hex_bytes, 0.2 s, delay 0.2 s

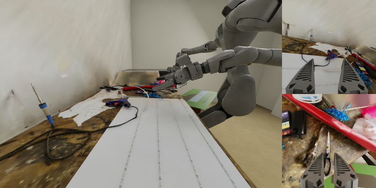R 329 278 1246, -22 96 16, 59 0 81, 43. L 89 126 639, -85 37 37, 28 -27 92, 116. Camera 327, 0 28 96, 100 1 0

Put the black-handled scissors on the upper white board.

82B7E9815801825801A3680080080080080080007A
